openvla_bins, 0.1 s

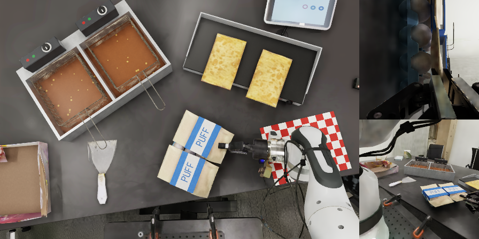R 157 100 991, -97 -6 22, -20 -22 -96, 12. Camera 1072, -5 -13 -99

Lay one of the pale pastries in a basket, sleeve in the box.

128 128 128 127 128 128 0
